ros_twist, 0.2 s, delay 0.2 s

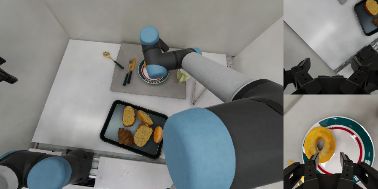R 598 -10 86, 21 -10 -97, -69 -72 -8, 44. L 305 438 407, -1 -1 -100, -65 -76 1, 85. Camera 151 1 765, 34 4 -94, 12 -99 0

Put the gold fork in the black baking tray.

right_twist: {linear: {x: -0.146, y: 0.195, z: -0.012}, angular: {x: 0.00, y: 0.30, z: 0.82}}
right_gripper: {position: 0.044}
left_twist: {linear: {x: 0.000, y: 0.000, z: 0.000}, angular: {x: 0.00, y: 0.00, z: 0.00}}
left_gripper: {position: 0.085}
